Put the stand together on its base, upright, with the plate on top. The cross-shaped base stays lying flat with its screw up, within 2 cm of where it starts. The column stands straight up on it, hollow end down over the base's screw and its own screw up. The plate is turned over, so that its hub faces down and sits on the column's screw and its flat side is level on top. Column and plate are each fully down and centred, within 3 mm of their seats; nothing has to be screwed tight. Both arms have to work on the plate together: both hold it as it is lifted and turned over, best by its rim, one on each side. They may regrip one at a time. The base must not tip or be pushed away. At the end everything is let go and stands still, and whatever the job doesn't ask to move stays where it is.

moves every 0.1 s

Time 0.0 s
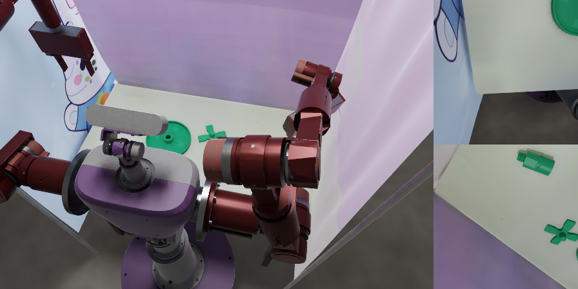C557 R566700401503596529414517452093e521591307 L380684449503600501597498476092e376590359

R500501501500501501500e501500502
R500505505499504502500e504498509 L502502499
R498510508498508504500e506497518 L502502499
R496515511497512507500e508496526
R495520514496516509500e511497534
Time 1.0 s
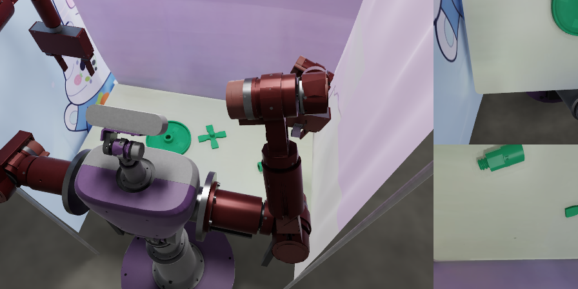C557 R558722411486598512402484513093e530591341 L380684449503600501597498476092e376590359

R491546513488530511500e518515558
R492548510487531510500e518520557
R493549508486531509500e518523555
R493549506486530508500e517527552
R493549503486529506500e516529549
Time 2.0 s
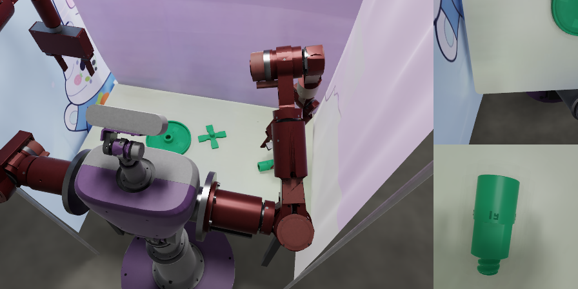C557 R548766414464593493467495594093e544616386 L380684449503600501597498476092e376590359

R500522497494511501500e506517516
R501513498496506500500e504511510
R502506499e502504504
R502503500
R502502501
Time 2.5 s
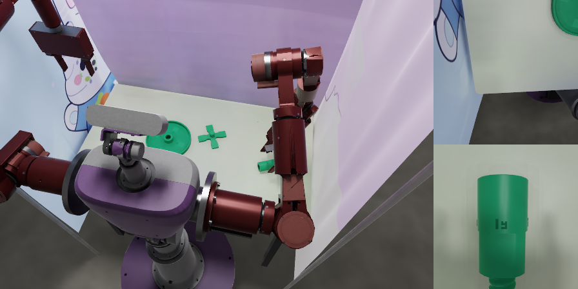C557 R548772413462592490478501598093e546621390 L380684449503600501597498476092e376590359

R503502501
R503501501
R502501501
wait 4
R499505500500500500477
R498509499500500500477
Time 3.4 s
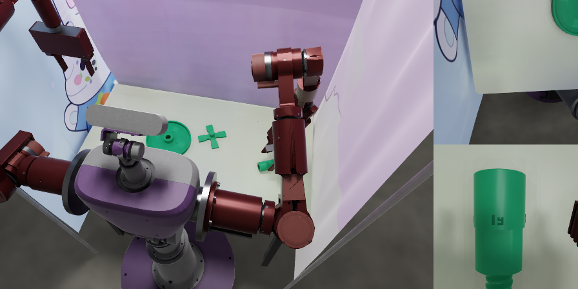C557 R548773413463593491478501597077e546621391 L380684449503600501597498476092e376590359

R498509499500499500490
R498509499e514503501
R498508499e516502500
R498506500
R498506500
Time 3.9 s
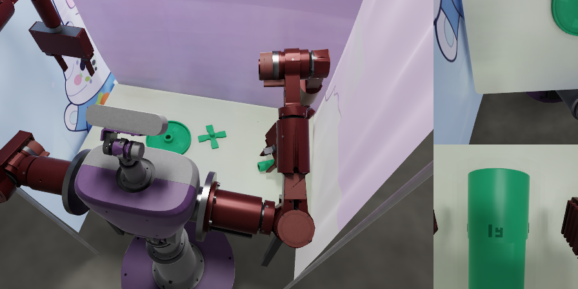C557 R547777413463592491477500597072e550623392 L380684449503600501597498476092e376590359

R498505499
R498505499
R498505500e511502500
R498504500e512502499
R499503500
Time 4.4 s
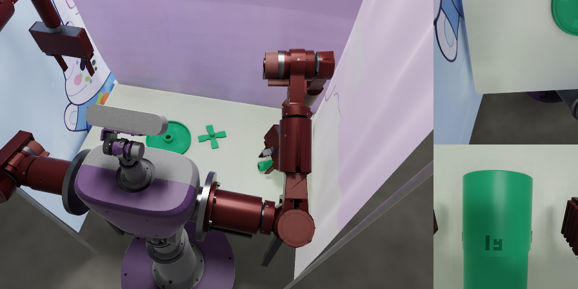C557 R546779413463592491477501597072e554624392 L380684449503600501597498476092e376590359

R499503499
R499503499
R499503500
R499503500
R499502500e508502500
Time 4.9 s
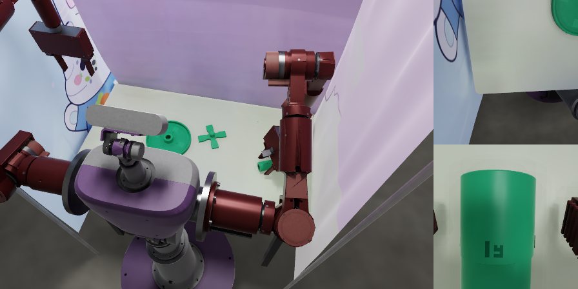C557 R546781413463592490477501597072e554625393 L380684449503600501597498476092e376590359

R499502500e509501499
R499502500
R499502500
R500502500
R500503499500499501500
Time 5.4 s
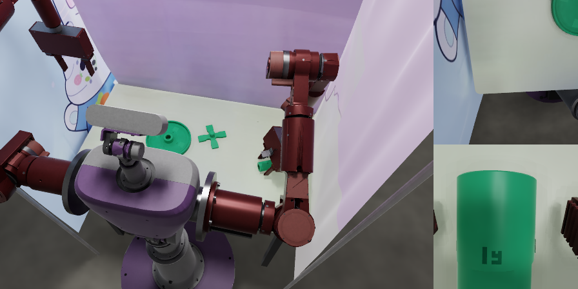C557 R545782413463592490477501597072e556626393 L380684449503600501597498476092e376590359

R499503499
R499502500
R499502500
hold
hold
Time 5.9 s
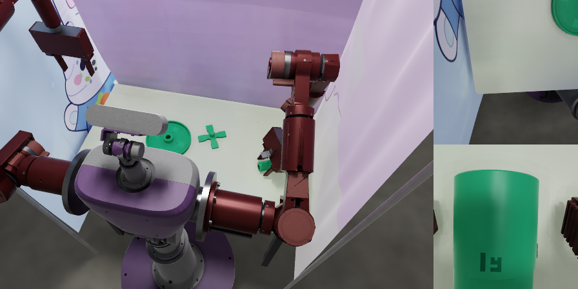C557 R545783413462592490476501597072e557627394 L380684449503600501597498476092e376590359

hold
hold
R500500500500500500460
R500500500500500500460
R500500500500500500460
R500500500500500500460
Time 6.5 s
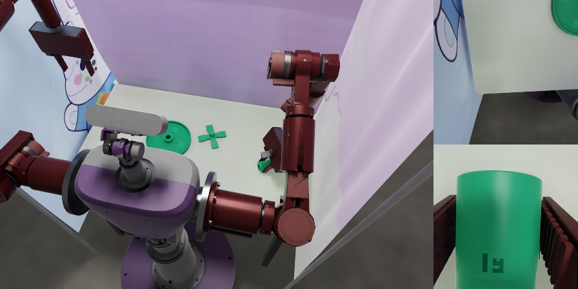C557 R545783413462592490476501597041e557626393 L380684449503600501597498476092e376590359

R500500500500500500460
R500500500500500500460
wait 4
R500489500
R500479500
R500466501
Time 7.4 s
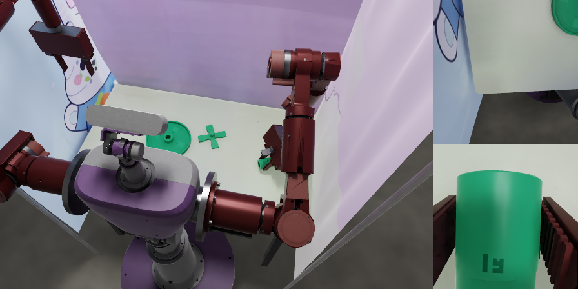C557 R545777413462592491476500597041e556623391 L380684449503600501597498476092e376590359

R500457501
R500473501
R501493501
hold
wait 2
R492501504500501501490e499502502
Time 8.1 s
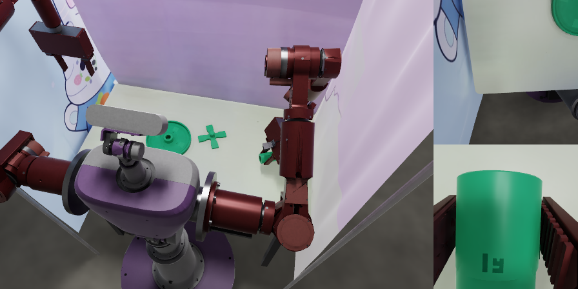C557 R545768413462592491476500597041e553616385 L380684449503600501597498476092e376590359

R469504515499504506490e499510509
R439507529497508514490e499521519
R410505541495512520490e499532526
R387499548492515526490e499541530
R369487552489516533490e497550533
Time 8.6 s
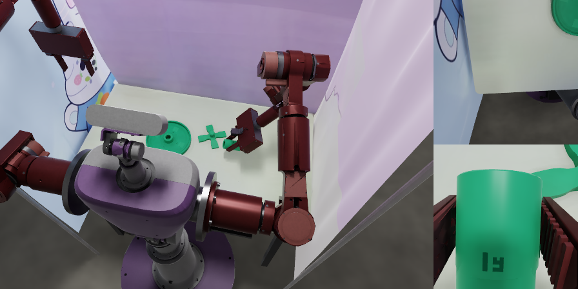C557 R501768434431572494497505600041e552632397 L380684449503600501597498476092e376590359

R366472553486517537490e496556531
R371456554483519540490e495560528
R384439559481519542490e493561524
R408430561481517543490e492562519
R436428561482516541490e491559514
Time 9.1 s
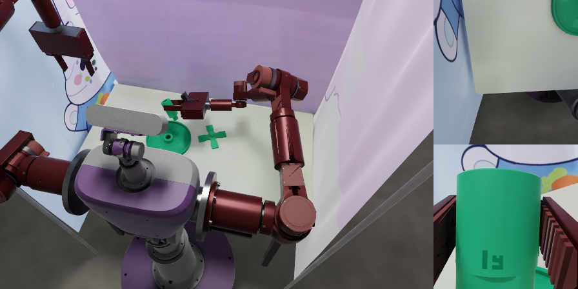C557 R441738465401504511512543590041e549662410 L380684449503600501597498476092e376590359

R465438556482514537490e492552509
R484446551485512532490e492544505
R497463539490509524490e494533502
R502482521495505514490e496520501
R502494508498501505490e498508500
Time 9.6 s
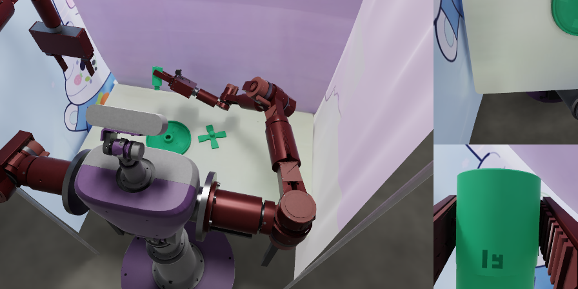C557 R435717486411466530502563578041e546680412 L380684449503600501597498476092e376590359

hold
hold
hold
hold
R498498497497500504490e500504500
R495492490490499515490e500516500
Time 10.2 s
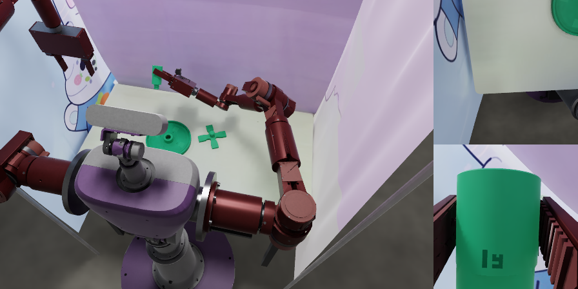C557 R435715485413462531498566575041e545684412 L380684449503600501597498476092e376590359

R496485483481499529490e499532499
R505482482473500540490e499545496
R521482488467502551490e497557492
R541493497464506559490e494565486
R561517504462511562490e491569480
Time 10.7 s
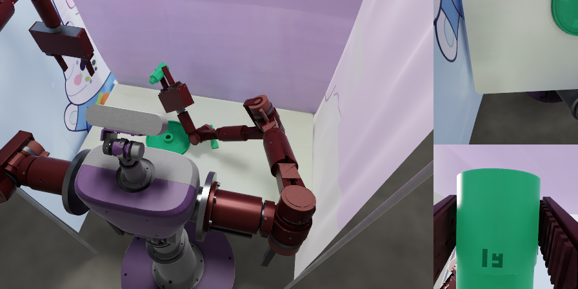C557 R446708480469432566434566536041e543710407 L380684449503600501597498476092e376590359

R576543505460517563490e490570473
R580569496461522558490e490565468
R575591480462525553490e488561464
R563599465464527546490e487554463
R549590454468526538490e488544465
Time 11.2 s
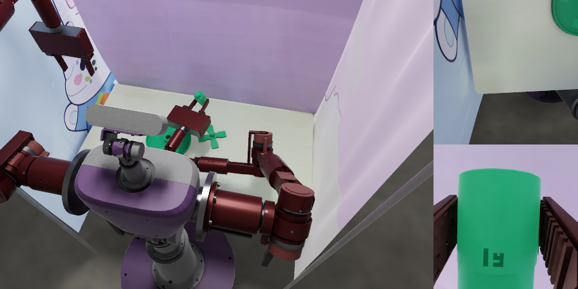C557 R485749471549503587413507549041e537741391 L380684449503600501597498476092e376590359

R535578450473522530490e490535468
R521557456480517521490e493525475
R511533472487510511490e495514485
R503512490495503504490e498505495
R501501499
